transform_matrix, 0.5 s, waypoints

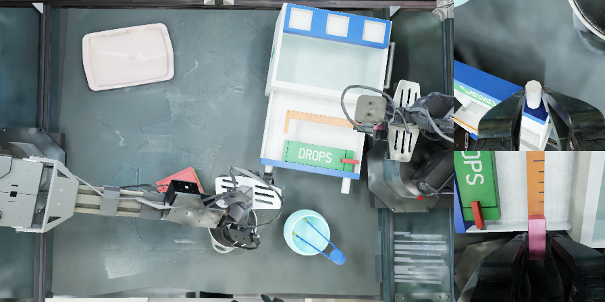R 96 -333 142, 4 21 -98, 99 -16 1, 18. L -10 -116 79, 27 -52 -81, 14 85 -50, 13. Camera 1 -1 861, 6 -3 -100, 0 -100 3
right matrix: 0.152 0.987 0.041 0.096 0.964 -0.158 0.212 -0.333 0.216 0.007 -0.976 0.142; gripper: 0.018
left matrix: -0.953 0.141 0.267 -0.010 -0.019 0.855 -0.519 -0.116 -0.301 -0.500 -0.812 0.079; gripper: 0.013

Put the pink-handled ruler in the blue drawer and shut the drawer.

right matrix: 0.156 0.987 0.037 0.103 0.957 -0.160 0.242 -0.313 0.245 -0.002 -0.970 0.108; gripper: 0.000
left matrix: -0.953 0.142 0.268 -0.010 -0.019 0.855 -0.519 -0.116 -0.303 -0.500 -0.812 0.079; gripper: 0.000
